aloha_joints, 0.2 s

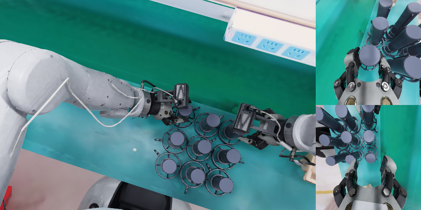R joints -19 -24 18 -103 -18 -49 55, 393 -207 228, 4 50 -87, 100 -7 1, 69. L joints 164 90 -106 -88 -17 -5 42, 404 -42 136, 23 -82 -52, -96 -28 2, 49. Camera 231 -3 942, 20 6 -98, 30 -95 0
[2.856, 1.568, -1.855, -1.539, -0.292, -0.080, 0.734, 0.41, -0.324, -0.416, 0.320, -1.798, -0.310, -0.863, 0.959, 0.57]

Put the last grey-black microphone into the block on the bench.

[2.874, 1.570, -1.858, -1.528, -0.293, -0.080, 0.735, 0.21, -0.324, -0.416, 0.320, -1.798, -0.310, -0.863, 0.959, 0.57]
